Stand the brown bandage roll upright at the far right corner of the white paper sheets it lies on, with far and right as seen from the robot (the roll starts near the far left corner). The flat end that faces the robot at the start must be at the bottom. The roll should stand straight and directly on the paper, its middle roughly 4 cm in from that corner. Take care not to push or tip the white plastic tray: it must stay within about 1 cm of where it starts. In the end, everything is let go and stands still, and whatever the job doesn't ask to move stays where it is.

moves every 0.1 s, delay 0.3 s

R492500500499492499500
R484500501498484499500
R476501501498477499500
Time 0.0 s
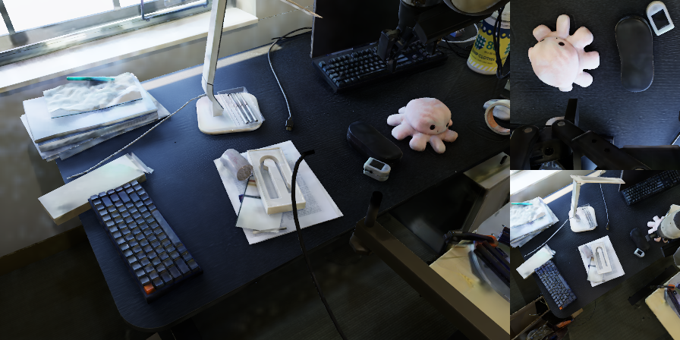C544 R582630466515596522409523465088e665526387

R470501502498473499500
R468502504497471498500
R468503505497471498500
R468503506497471498500
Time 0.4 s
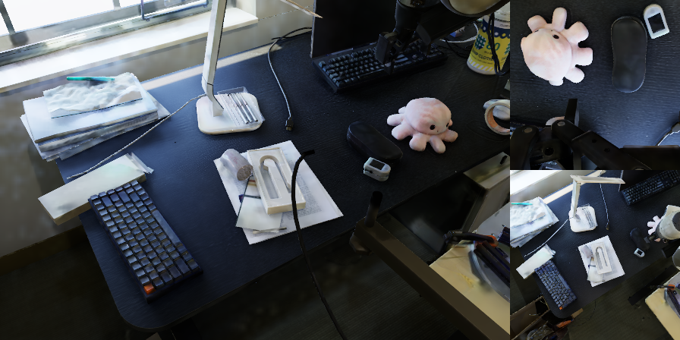C544 R578631465512597523417523449088e664526389

R468504507498471498500
R468505507498470498500
R467505507498470498500
R467506507497470498500
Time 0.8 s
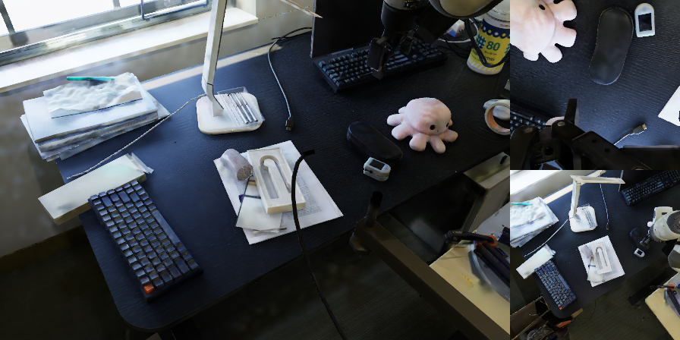C544 R569632465508597523435522428088e661525393

R466506507497471498500
R466506507498471499500
R466507507498471499500
R466508507498470499500
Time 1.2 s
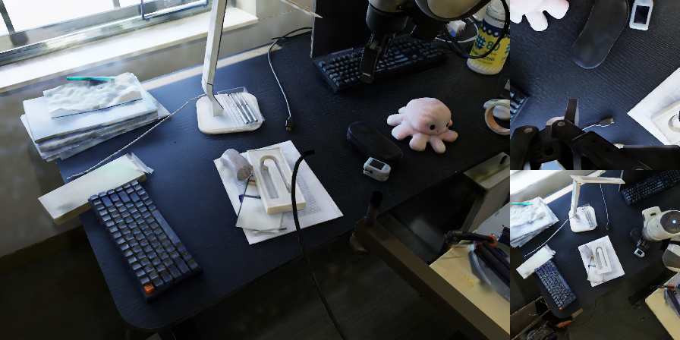C544 R561634465504598521459521411088e657525399

R466508507498470498500
R466508507498470498500
R465509506498471499500
R465510507498471499500
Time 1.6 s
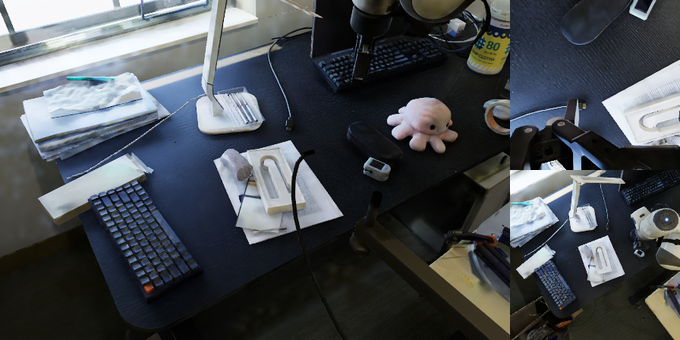C544 R553636465499598519485518403088e653526404

R465510506498471499500
R465510506498471499500
R465511506498471499500
R465511506498470499500
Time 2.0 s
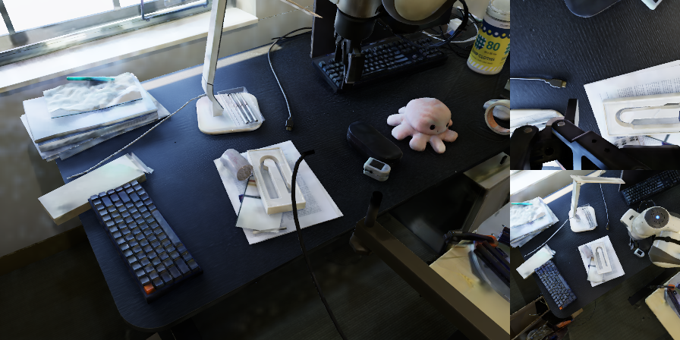C544 R546639465497599516510516402088e648527409

R465511505497470499500
R464512505497471500500
R464512504497471500500
R465512504497471500500
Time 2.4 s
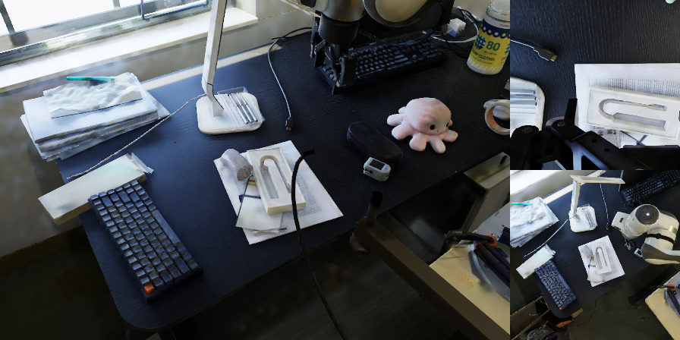C544 R537643466495599511541512410088e641530416

R465512504497471499500
R466512504497471499500
R468512505497471498500
R470512505497471498500
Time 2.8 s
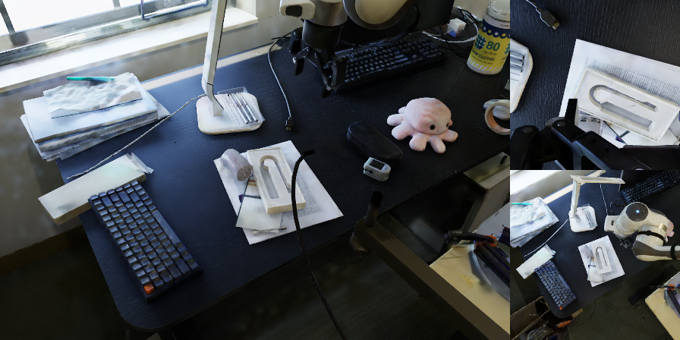C544 R528647466493600507565510425088e635534422

R471512506497471498500
R472512507497471498500
R472512507497471497500
R472512507498471497500
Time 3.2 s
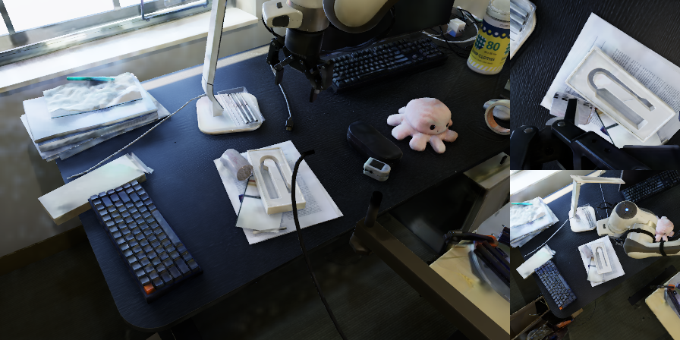C544 R521650465492600502582507443088e630538428

R472513507497471498500
R473513506497471498500
R473513506497471498500
R474513507497471498500
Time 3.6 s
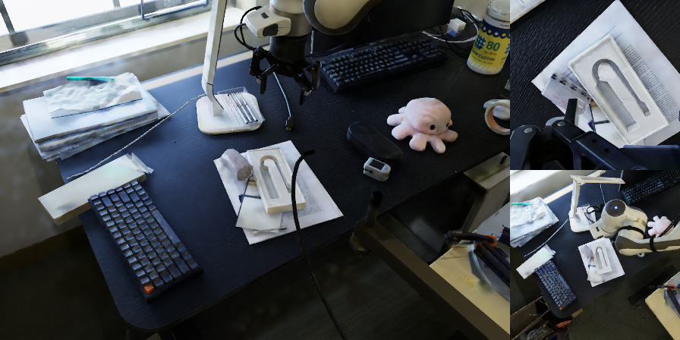C544 R513655465495600498596504471088e623545434

R474513506497471498500
R474513506497471498500
R475513506497471498500
R480509505498479498500
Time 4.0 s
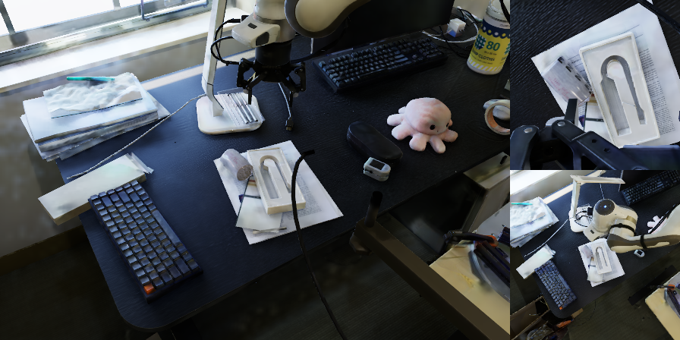C544 R507660466498600494600502499088e617553439

R481508504498481498500
R483506504499482498500
R484505504499482499500
R487503504499486499500
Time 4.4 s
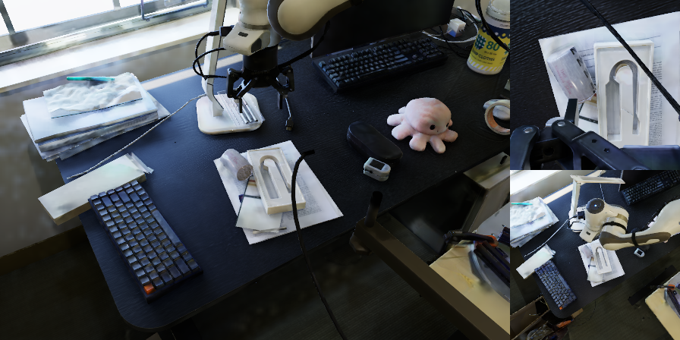C544 R502663466501600491598501520088e612560443

R489503504499487499500
R490503504499488499500
R490503504499487499500
R490503503499486498500
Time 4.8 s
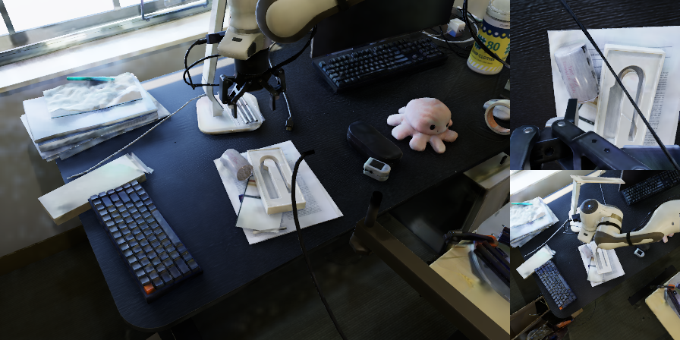C544 R499666466503599490594501535088e609566444

R490503503499488498500
R492501503500492499500
R494500503500495500500
R497498503500496500500
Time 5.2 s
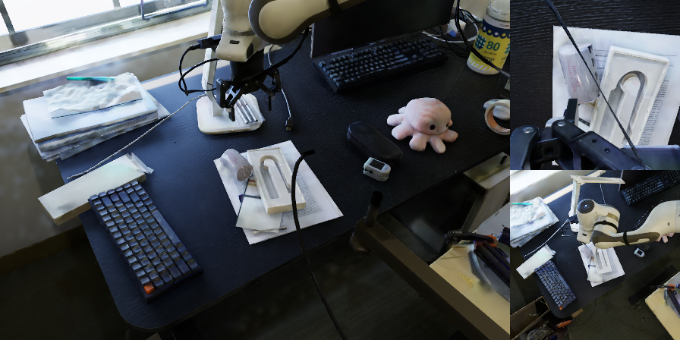C544 R497667466505599489589500545088e606570444

R498497503
R499496503
R499496503
R500497502
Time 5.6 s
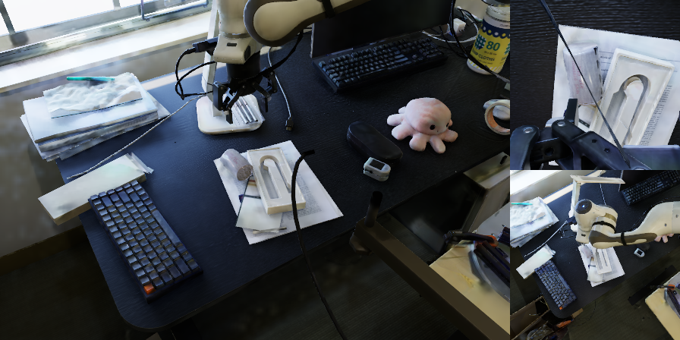C544 R495668466505599489587501549088e604573444

hold
hold
hold
hold
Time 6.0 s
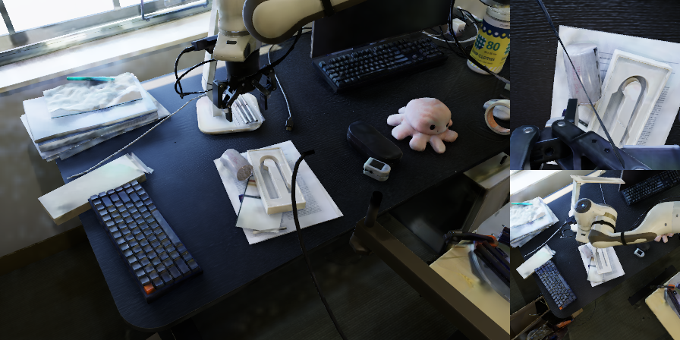C544 R495667467506599489586500551088e604573444

hold
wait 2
R493508496499498501472
R486517491497496501472
R480529487495494502474
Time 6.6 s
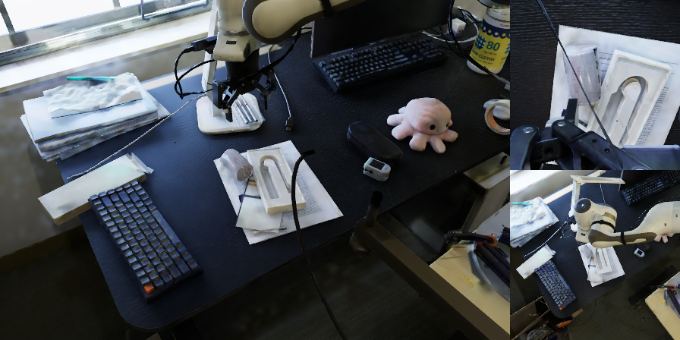C544 R495667467506599489586500551088e604574444

R476539486494493503484
R480536489495494503493
R481539492494494504500
R482539495494494505500
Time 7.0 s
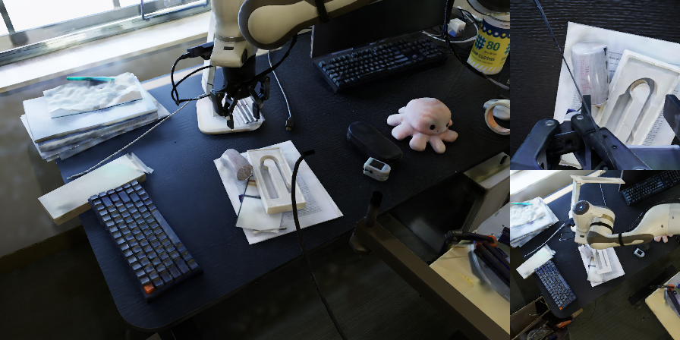C544 R492671464506599487584502555063e602578444

R484529498496496505500
R486529499497498504500
R486526499499499504500
R486523498500500504500
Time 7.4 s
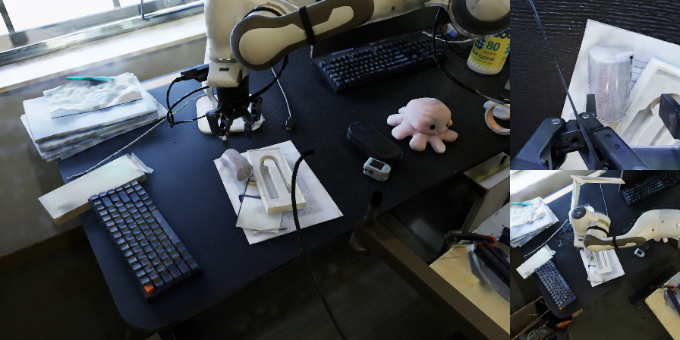C544 R489684461506598481579507561060e598589443

R487522499501500503500
R488519500501500503500
R489516501501500503500
R490514502501500503500
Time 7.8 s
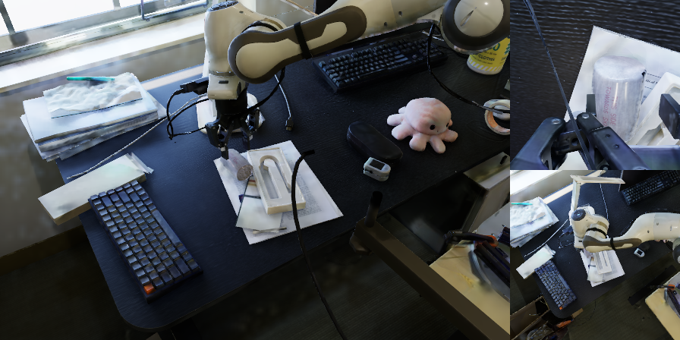C544 R488692460506598479579509561060e596595443

R491510503501501503500
R492509503502501503500
R492509503502500503500
R492510502502500503500
